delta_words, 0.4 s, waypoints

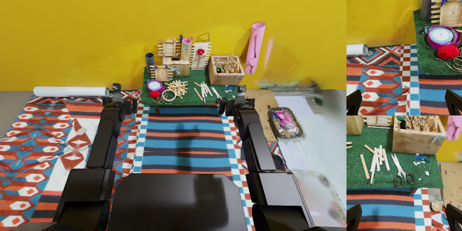R 290 519 381, 9 54 84, 99 -12 -2, 99. L -240 521 389, -9 54 83, 99 12 2, 99. Base. Camera 692, 0 86 50, 100 0 0

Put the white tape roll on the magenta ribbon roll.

L right 0 B520500499
